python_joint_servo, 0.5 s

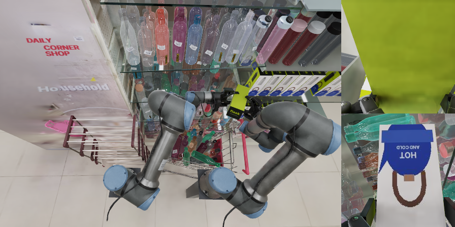R joints -127 -130 -126 44 161 71, 468 -449 158, 78 60 -17, -27 7 -96, 87. L joints -117 -149 -85 45 31 82, 501 -413 151, 7 -99 -9, -27 7 -96, 72. Camera -105 3 1081, 46 0 -89, 2 -100 1
right.servo_j([-2.210, -2.269, -2.194, 0.761, 2.811, 1.235])
right.gripper.move(0.087)
left.servo_j([-2.047, -2.604, -1.481, 0.778, 0.550, 1.427])
left.gripper.move(0.072)

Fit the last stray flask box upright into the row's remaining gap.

right.servo_j([-2.198, -2.276, -2.191, 0.782, 2.800, 1.253])
right.gripper.move(0.088)
left.gripper.move(0.050)
